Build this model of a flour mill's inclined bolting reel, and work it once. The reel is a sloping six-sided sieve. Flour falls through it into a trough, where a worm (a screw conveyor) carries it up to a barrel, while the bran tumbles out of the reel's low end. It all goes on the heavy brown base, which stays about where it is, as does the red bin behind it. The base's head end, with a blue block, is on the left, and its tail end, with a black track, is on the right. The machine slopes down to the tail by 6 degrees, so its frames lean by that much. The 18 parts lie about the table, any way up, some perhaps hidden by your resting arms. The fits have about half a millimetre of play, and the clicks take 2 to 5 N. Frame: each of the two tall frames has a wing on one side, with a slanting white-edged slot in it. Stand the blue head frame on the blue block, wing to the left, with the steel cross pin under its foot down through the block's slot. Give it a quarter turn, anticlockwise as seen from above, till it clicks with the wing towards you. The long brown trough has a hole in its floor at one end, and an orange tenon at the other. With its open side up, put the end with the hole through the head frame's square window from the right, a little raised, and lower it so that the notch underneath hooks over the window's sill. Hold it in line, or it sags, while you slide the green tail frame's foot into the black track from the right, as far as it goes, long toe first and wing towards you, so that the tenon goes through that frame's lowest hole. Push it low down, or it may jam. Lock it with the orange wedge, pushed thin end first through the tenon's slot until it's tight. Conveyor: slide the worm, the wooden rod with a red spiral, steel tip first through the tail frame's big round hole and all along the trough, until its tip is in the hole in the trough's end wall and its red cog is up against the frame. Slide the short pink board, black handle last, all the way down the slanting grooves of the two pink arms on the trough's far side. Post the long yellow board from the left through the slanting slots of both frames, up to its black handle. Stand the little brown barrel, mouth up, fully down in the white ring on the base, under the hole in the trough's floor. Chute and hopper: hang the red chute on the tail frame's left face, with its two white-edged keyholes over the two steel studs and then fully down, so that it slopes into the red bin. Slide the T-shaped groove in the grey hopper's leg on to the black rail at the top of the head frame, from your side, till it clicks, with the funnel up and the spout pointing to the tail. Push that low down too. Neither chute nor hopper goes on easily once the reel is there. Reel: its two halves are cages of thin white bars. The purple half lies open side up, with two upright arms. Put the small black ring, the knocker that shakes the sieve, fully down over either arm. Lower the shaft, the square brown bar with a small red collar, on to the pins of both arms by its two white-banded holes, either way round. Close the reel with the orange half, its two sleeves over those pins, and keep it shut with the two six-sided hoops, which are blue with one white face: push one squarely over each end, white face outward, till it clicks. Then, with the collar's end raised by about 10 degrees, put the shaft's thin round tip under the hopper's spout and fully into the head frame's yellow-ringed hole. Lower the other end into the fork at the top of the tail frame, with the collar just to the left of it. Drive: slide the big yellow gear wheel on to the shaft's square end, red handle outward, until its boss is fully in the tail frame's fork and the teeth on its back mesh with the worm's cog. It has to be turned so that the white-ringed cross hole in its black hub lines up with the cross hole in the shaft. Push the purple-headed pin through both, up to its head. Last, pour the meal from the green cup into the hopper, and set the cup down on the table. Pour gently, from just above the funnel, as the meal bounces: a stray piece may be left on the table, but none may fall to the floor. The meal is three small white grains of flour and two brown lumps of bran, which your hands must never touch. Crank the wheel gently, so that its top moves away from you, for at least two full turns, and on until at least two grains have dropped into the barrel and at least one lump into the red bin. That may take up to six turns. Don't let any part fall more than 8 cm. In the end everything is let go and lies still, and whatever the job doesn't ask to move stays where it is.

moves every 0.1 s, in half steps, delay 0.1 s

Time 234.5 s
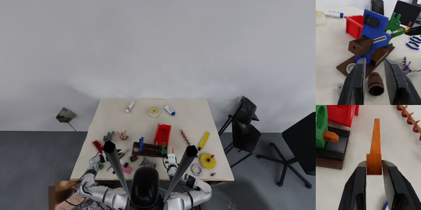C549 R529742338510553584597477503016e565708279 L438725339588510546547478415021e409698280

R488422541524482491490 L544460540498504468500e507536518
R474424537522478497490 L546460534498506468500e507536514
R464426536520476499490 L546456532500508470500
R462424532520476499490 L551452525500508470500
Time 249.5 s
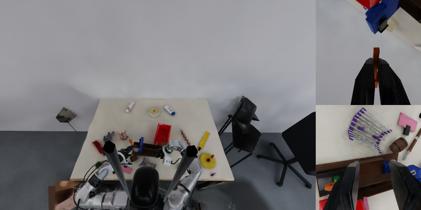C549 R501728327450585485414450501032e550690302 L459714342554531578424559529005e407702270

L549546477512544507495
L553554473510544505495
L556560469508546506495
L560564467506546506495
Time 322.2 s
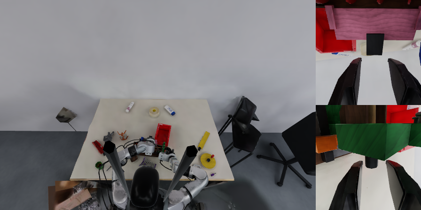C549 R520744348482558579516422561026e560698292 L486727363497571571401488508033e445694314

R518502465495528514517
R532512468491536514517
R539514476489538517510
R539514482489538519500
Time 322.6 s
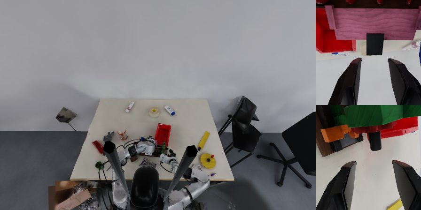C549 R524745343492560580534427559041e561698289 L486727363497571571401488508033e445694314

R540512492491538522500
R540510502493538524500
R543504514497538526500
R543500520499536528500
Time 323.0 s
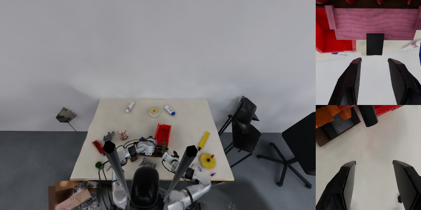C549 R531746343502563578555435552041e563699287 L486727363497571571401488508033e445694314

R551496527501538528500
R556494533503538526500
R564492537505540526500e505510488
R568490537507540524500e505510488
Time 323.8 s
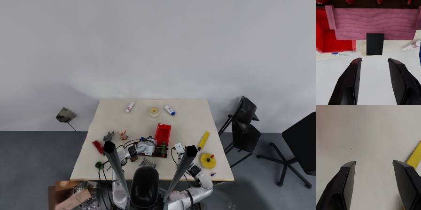C549 R553743354521560577586451515041e564700283 L486727363497571571401488508033e445694314

R563490521507530516500
R553490517507526514500
R557494515507528514500
R563494515507530518500
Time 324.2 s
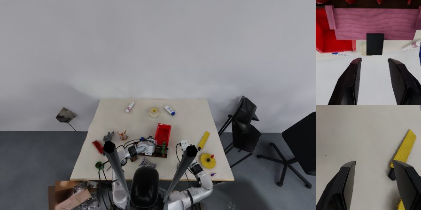C549 R561742357528559576590457500041e564700284 L486727363497571571401488508033e445694314

R575498514509538524500
R573500510511538525500
R562508505511536527500
R558512501511536527500
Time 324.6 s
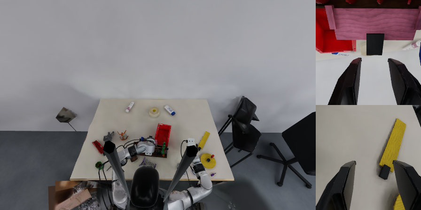C549 R573742359537559572593469478041e564702284 L486727363497571571401488508033e445694314

R548520498512536529500
R542526496512534529500
R536532490510534530500
R531536486510534532500
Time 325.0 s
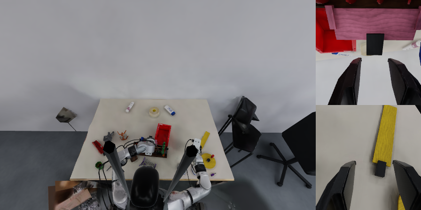C549 R580747358541562568590486458041e563705284 L486727363497571571401488508033e445694314

R523538483507530528500
R517536483507524522500e495532490
R511528485505518516500e495530490
R508514492504510508500
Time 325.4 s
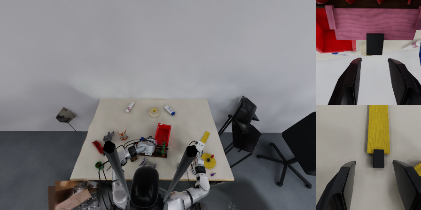C549 R582755355541566563583502445041e562710283 L486727363497571571401488508033e445694314

R510506493
R506512492
R503516490
R502514492
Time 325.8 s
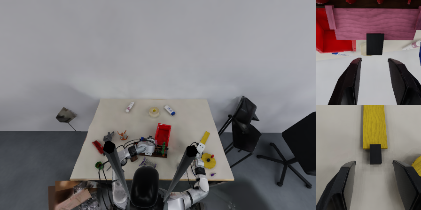C549 R583756354542566562582502443041e562712282 L486727363497571571401488508033e445694314

R500514492
R498514492
R500510494
R500504498
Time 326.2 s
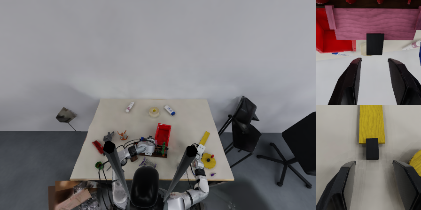C549 R583759353542566563582502443041e562713281 L486727363497571571401488508033e445694314

hold
hold
hold
R506514506
R513526515498498498500
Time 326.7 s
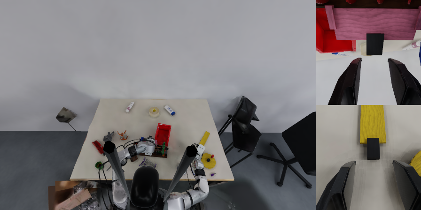C549 R583759353541565563582503443041e561714282 L486727363497571571401488508033e445694314

R517532519
R521528517
R520524509
R516520507
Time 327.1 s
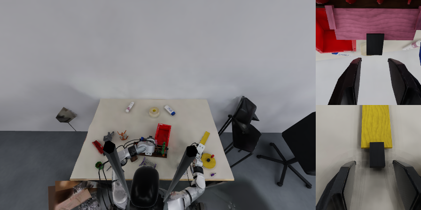C549 R585764357541566563582503443041e558715287 L486727363497571571401488508033e445694314

R512512503
R506508500
R500508496496500498460
R498508496496498498460
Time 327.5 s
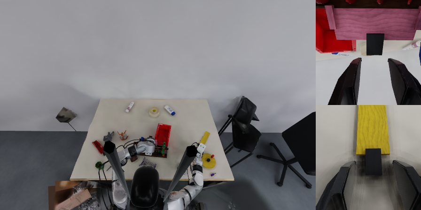C549 R588764358542565563582502443028e557715289 L486727363497571571401488508033e445694314

R496508498498498498472
R494506498498498500483
R494506498498498500483
R496506496498498500483
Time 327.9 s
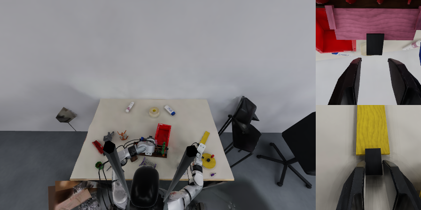C549 R588764358543564563582502443018e557715289 L486727363497571571401488508033e445694314

R496496496
R496486496
R500470498
R504456502
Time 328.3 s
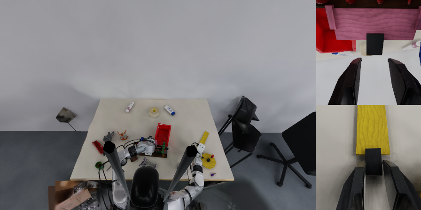C549 R586764357541566563583500445018e558715288 L486727363497571571401488508033e445694314

R508462504
R506474506
R506484504
R510484503504504500490
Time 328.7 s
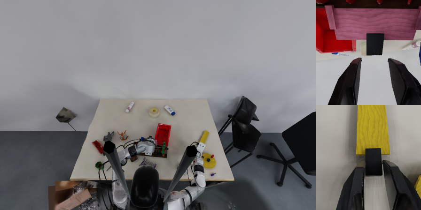C549 R586761357541567562584500445018e559713287 L486727363497571571401488508033e445694314

R510484505506504500490
R512484503506504500490
R508484506506504500490
R504490504
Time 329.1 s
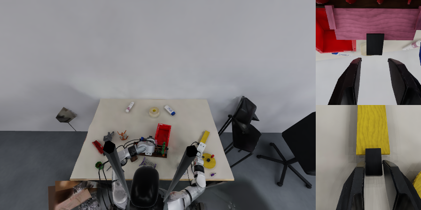C549 R587759357542566563583501444018e559713287 L486727363497571571401488508033e445694314

R500496502
hold
hold
hold
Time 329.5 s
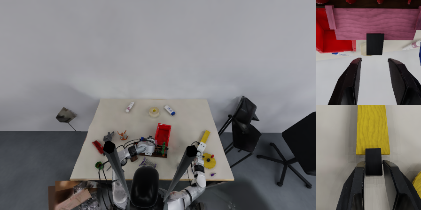C549 R587759358542565563583501444018e560712286 L486727363497571571401488508033e445694314

hold
R470474494496490492490
R435450485491478484490
R417470474495466488490
R412508466502460500490
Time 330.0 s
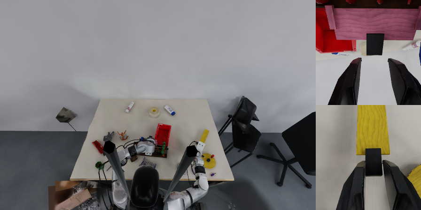C549 R580753355541564565588493452018e562711282 L486727363497571571401488508033e445694314

R443518477506472504490
R443502483510472507490
R435498477509470510490
R447500477506474508490
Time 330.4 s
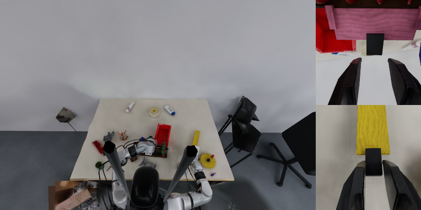C549 R570757349526565572595498468018e565710275 L486727363497571571401488508033e445694314

R439490481504476508490
R439484479502476506490
R436486471500476506490
R449490479500482506490
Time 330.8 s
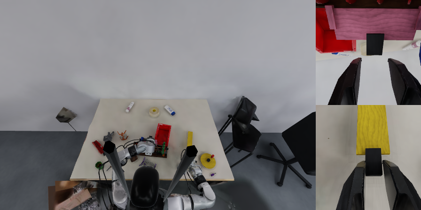C549 R560756345513564575598501483018e567708271 L486727363497571571401488508033e445694314

R459502486500484504490
R469512488500486500490
R475520487500488498490e497520488
R477522485500488498490e497520488
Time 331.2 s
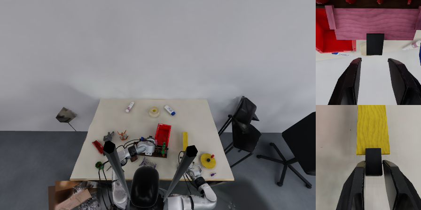C549 R554756343506564576600502491018e567707269 L486727363497571571401488508033e445694314

R482516491500490498490
R488508495502492498490
R486512493500492500490
R483516489500492500490
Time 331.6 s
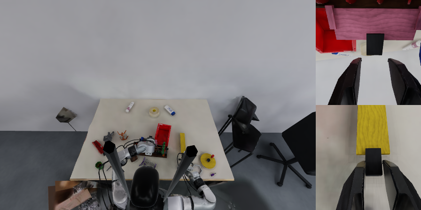C549 R551758342502563577600501496018e567709268 L486727363497571571401488508033e445694314

R483518489498492500490
R488514491
R494510492
R496508494
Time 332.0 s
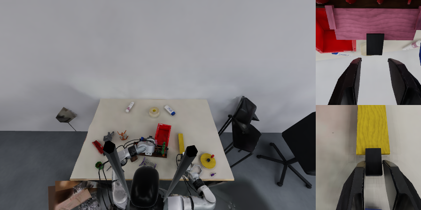C549 R550759341500564577600501499018e567710268 L486727363497571571401488508033e445694314

R496508494
R496508494
R496508494
R498506494
R500504496
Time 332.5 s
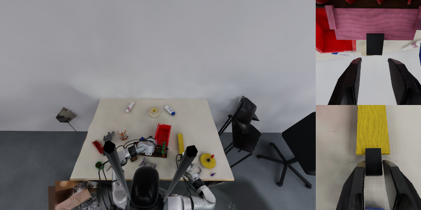C549 R549760341500564577600501499018e567710268 L486727363497571571401488508033e445694314

hold
hold
hold
R500506500
R500512500
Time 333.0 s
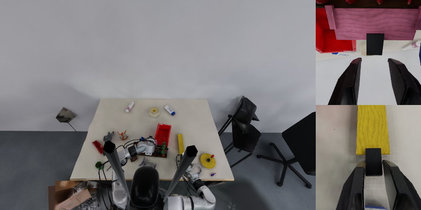C549 R549760340499564577600501500018e567711268 L486727363497571571401488508033e445694314

R502518500
R504518500
R504512500
R502512500
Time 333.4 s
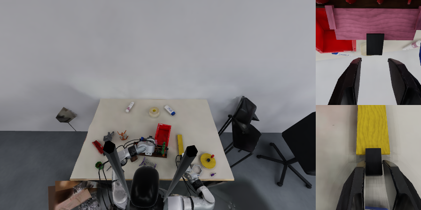C549 R549763340499564577600502500018e566712268 L486727363497571571401488508033e445694314

R502514502
R502512500
R504504502
hold
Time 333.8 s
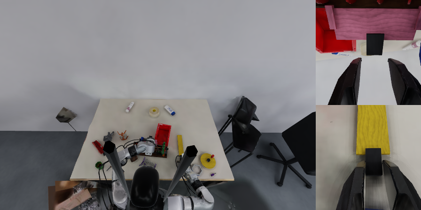C549 R549764340499564577600502500018e566713268 L486727363497571571401488508033e445694314

hold
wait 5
R500502498500500500514
R500502498500500500510
R502502498500500500508
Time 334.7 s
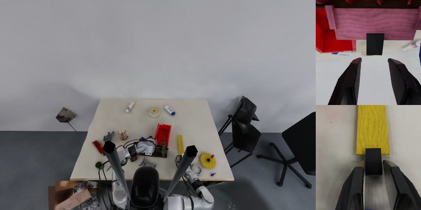C549 R549764340499564577600502500027e566713268 L486727363497571570401488508033e445694314

R502502498
hold
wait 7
R499488484
R500476470
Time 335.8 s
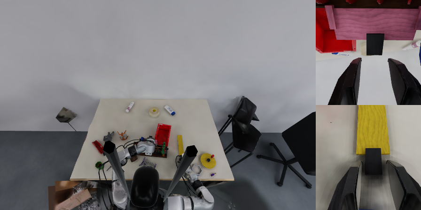C549 R550764340500564577600501500027e566711267 L486727363497571570401488508033e445694314

R503452472494498498500
R503430488492496500500
R517422515480496501537
R524428533470496504537
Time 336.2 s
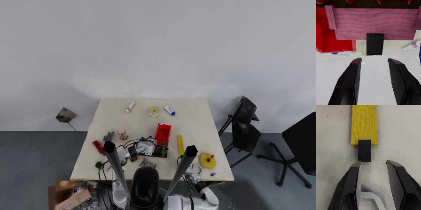C549 R553756335502570571600496501039e568704268 L486727363497571570401488508033e445694314

R519462549462498508525
R517498549456502510507
R510532536450504505500
R513536525450506497500
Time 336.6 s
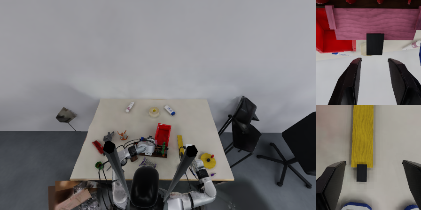C549 R554750346496583555600502503064e565701280 L486727363497571570401488508033e445694314

R503532518462506494500
R493526514474504495500
R487518515486502499500
R483508521492502500500
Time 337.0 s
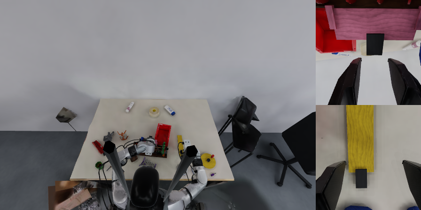C549 R553755349500593538600500501064e558703293 L486727363497571570401488508033e445694314

R483502521
R483500521498500500500
R483496521498500500500
R481496523
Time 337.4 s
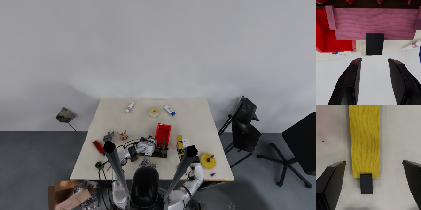C549 R551757351500594534600500499064e555703297 L486727363497571570401488508033e445694314

R483496521498500500500
R485494519
R489492517
R495490512
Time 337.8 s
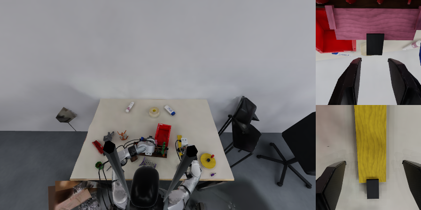C549 R550759352500595531600500498064e552703300 L486727363497571570401488508033e445694314

R491488514504496500500
R489486515506496500500
R491486514506496500500
R493490510
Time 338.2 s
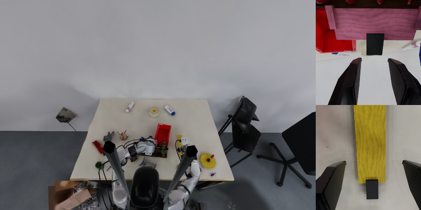C549 R550758352501595532600500499064e551703300 L486727363497571570401488508033e445694314

R496492508
R498494504
R500498502
hold
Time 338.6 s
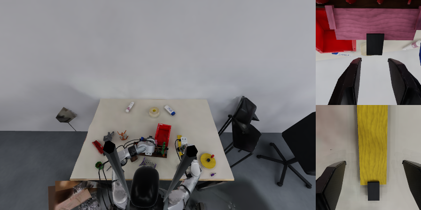C549 R549757353500594533600500500064e551702300 L486727363497571570401488508033e445694314

hold
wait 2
R500514506
R501530510498496502500
R505536512
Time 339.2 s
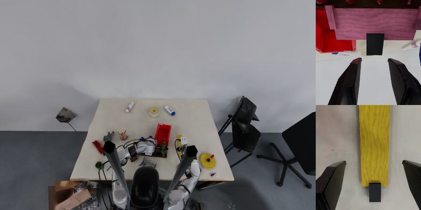C549 R548759354498594533600502501064e550703301 L486727363497571570401488508033e445694314

R509534510
R508528508
R506524506
R504514504
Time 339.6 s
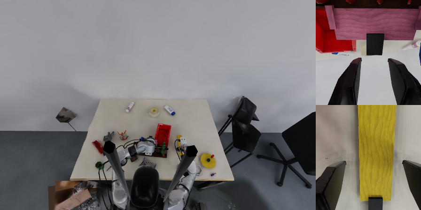C549 R549764356497594533600502502064e547704303 L486727363497571570401488508033e445694314

R504508502
R502504498498500498460
R502504498498500498460
R500504496498500498460
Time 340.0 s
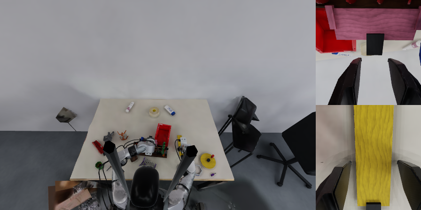C549 R549764356498594533600502501039e546704304 L486727363497571570401488508033e445694314

R500504496498500498462
R498504496498500500462
R500504496498500500462
R500494496
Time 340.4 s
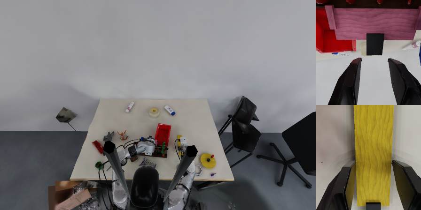C549 R549764356499594533600501502039e546704304 L486727363497571570401488508033e445694314

R500484498
R500470498
R500456504
R498464506
R496480504
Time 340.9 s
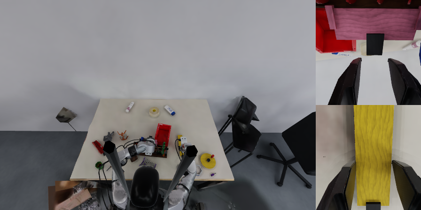C549 R550760355500595531600500502039e546702304 L486727363497571570401488508033e445694314

R496492504
R498492506
R498494506
R500494504
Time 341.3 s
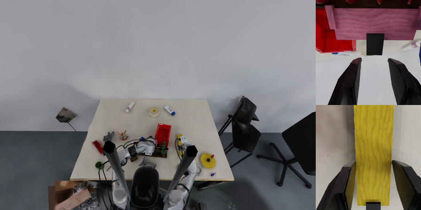C549 R550759355499595531600500502039e547702304 L486727363497571570401488508033e445694314

R500494504
R498496504
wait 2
R503474520512490497490 L487472489497506488493
R506450540524480493490 L477442479495516476493
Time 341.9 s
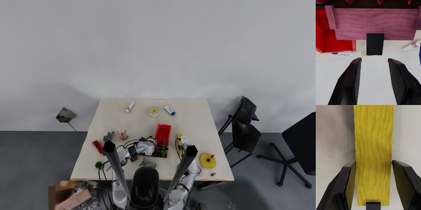C549 R549758357498594533600501502039e548701303 L485726363498571571401489508030e442692313

R506434548531470488490 L470418461496526470495
R506434544531468486490 L477410449500534470500
R502434538529466486490 L473414433503538472500
R496436536527466489490 L468418426505540474500
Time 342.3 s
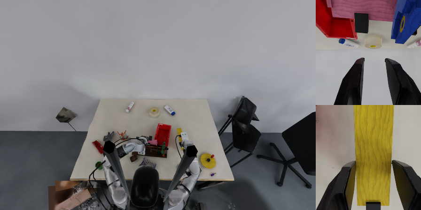C549 R550746365496586550598494519039e551697301 L476712357519569569402506521025e430688306

R494438530525464487490 L480418419501540476500
R495438524525464487490 L494418416495538476500
R495446516521466485490 L510422425491534478500
R493454510519470487490 L513428437491528478500
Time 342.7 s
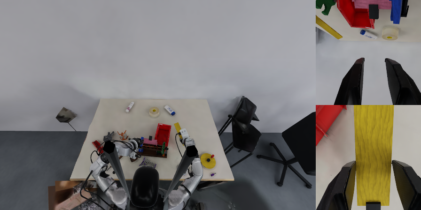C549 R550735369490578561591483537039e553693299 L473696344542565564410518540025e421683298

R490464509515474489490 L515440449493524480500
R490464505513474489490 L522446451493522484500
R488464503513472487490 L531448448495524486500
R492468498513474487490 L534456450495524486500
